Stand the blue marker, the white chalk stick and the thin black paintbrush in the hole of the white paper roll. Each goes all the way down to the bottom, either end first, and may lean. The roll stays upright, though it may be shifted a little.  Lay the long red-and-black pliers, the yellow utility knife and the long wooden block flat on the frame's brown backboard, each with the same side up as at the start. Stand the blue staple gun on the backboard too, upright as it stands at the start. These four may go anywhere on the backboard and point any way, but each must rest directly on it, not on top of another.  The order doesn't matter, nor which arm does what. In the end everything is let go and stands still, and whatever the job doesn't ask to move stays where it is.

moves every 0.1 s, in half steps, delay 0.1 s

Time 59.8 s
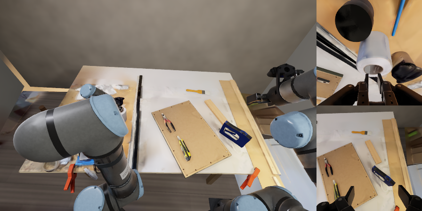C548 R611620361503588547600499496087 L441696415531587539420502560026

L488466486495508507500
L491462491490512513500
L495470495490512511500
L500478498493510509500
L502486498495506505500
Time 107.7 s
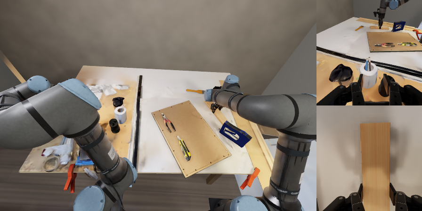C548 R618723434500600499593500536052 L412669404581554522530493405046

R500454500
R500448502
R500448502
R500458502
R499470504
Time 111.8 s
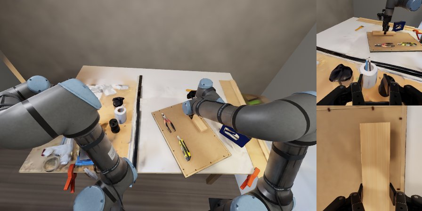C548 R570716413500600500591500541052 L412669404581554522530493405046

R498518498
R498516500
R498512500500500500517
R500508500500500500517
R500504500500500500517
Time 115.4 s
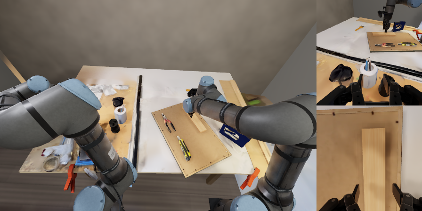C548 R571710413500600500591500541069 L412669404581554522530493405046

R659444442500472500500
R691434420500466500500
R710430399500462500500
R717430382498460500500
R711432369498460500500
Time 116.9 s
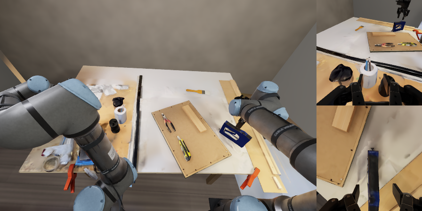C548 R629691380500600500569500573069 L412669404581554522530493405046

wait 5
R500512502
R500524500
R500536502
R500544500
R500538500
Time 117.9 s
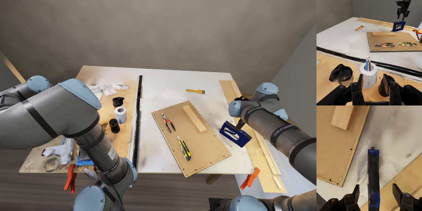C548 R629693379500600500569500573069 L412669404581554522530493405046

R500540500
R500540500
R502542500
R502542500500498500500
R502540500
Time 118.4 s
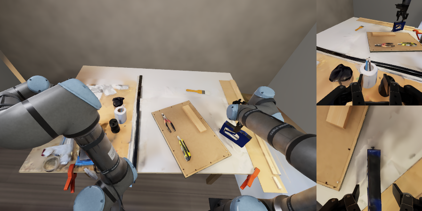C548 R629699379500600500569500573069 L412669404581554522530493405046

R502532500
R500526500
R500518500500500500460
R500512500500500500460
R500506500500500500460
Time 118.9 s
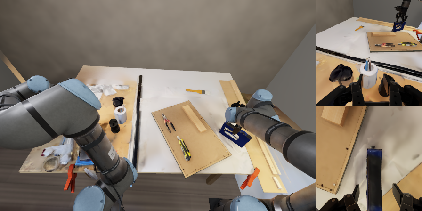C548 R629704379500600500568500573069 L412669404581554522530493405046

hold
R500502500498500500460
R500502500498500500460
R500502500500500500469
R500502500500500500469
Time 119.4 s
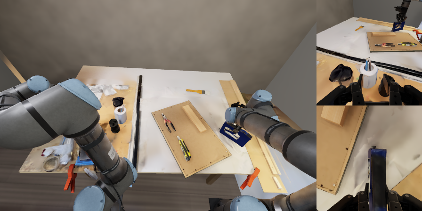C548 R629704379500600500568500573031 L412669404581554522530493405046

R500500500500500500469
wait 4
R500490500
R500478500
R500466500
R500454502
R499448504
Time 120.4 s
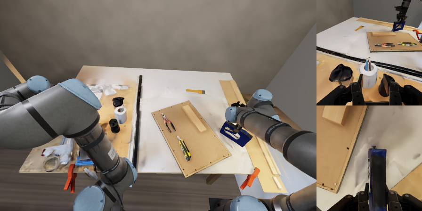C548 R629703379500600499568501573031 L412669404581554522530493405046

R499448504
R501458504
R501470504
R500480502
R500488502
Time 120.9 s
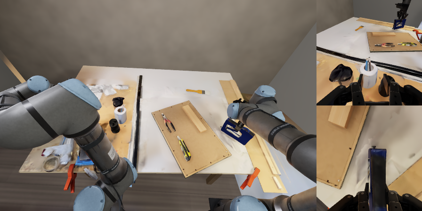C548 R629697379500600499568501573031 L412669404581554522530493405046

R500492502
R500494502
R500496502
hold
hold
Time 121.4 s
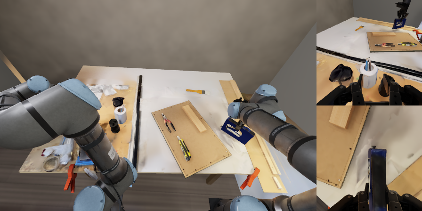C548 R629696379500600500568500573031 L412669404581554522530493405046

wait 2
R476500500
R412492496500494500490
R330484486500488500490
R257478462500484500490
R291482461498486500490
R273482440498484500490
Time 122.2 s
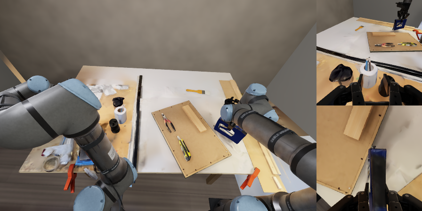C548 R612694378500600500565500576031 L412669404581554522530493405046

R287486426498484500490
R319488427500486500490
R371494441500490500490
R421496459
R459500477
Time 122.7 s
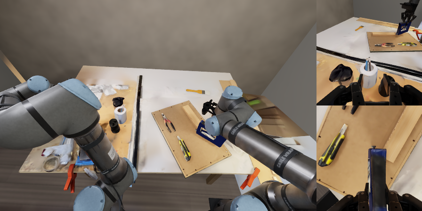C548 R583691369500600500559500580031 L412669404581554522530493405046

R482500487
R493502493
R497502495
hold
hold
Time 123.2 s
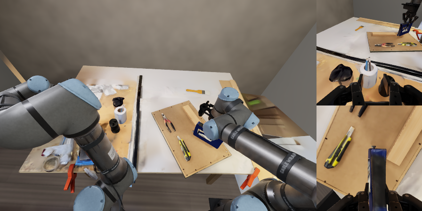C548 R579691367500600500559500581031 L412669404581554522530493405046

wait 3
R500512500502500498490
R500524498503500496490
R498534498505500495490
R496542497507500495490
R497546495507500495490
R496540497507500495490
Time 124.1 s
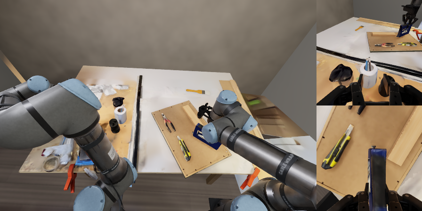C548 R579695366502600501559498581031 L412669404581554522530493405046

R498532498
R498524500
R500514500502500498530
R500508500500500500530
R500504500500500500530
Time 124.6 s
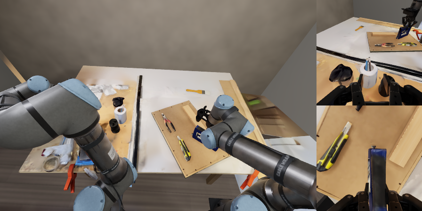C548 R579699366503600504559495581031 L412669404581554522530493405046

R500502502500500500530
R500502502500500500529
R500502500500500500514
hold
hold
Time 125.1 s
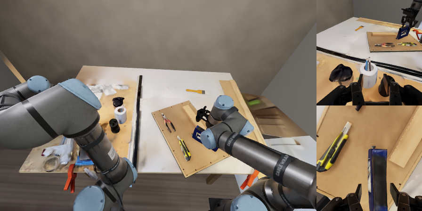C548 R579700366503600504559495581061 L412669404581554522530493405046

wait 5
R500488500
R500476500
R500464500
R500454502
R500450502
R500460502
R500460502
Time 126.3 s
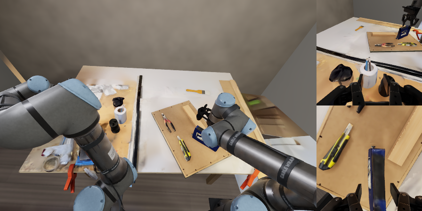C548 R579695366503600504559495581061 L412669404581554522530493405046

R500460502
R500456502
R500452502
R500450500
R500460500
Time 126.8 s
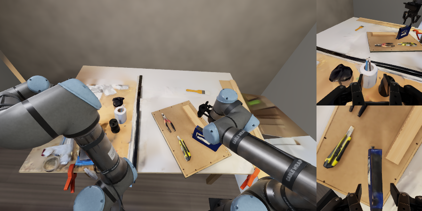C548 R579689366503600504559495581061 L412669404581554522530493405046

R500472500
R500484500
R500490502
R500496502
hold
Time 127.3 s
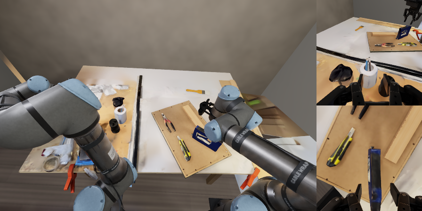C548 R579685366503600504559495581061 L412669404581554522530493405046

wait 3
R508486501
R532446501
R565394498
R597346489
R611326477
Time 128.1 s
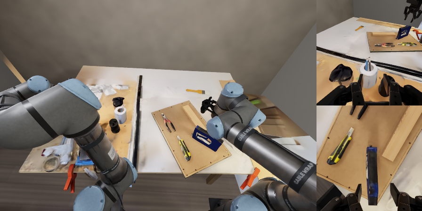C548 R582679367503600504559495581061 L412669404581554522530493405046

R602344471
R573386473
R546428481
R524462488
R511480494
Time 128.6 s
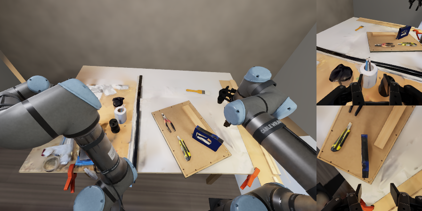C548 R595659364503600504559495581061 L412669404581554522530493405046

R505490497
R502496498
hold
hold
hold
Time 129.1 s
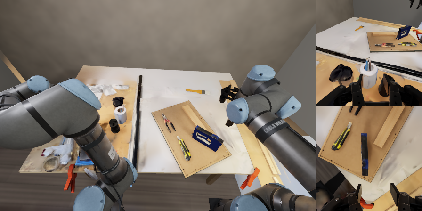C548 R596657363503600504559495581061 L412669404581554522530493405046

hold
hold
hold
hold
hold
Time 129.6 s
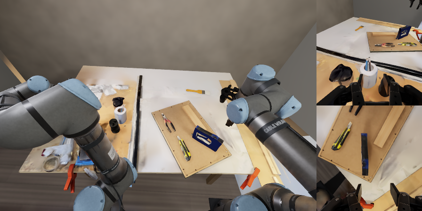C548 R596657363503600504559495581061 L412669404581554522530493405046

hold
hold
hold
hold
hold
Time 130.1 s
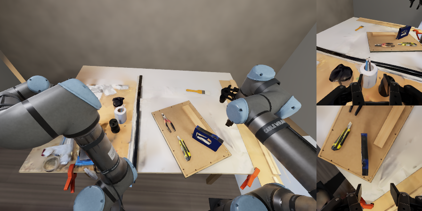C548 R596657363503600504559495581061 L412669404581554522530493405046

done
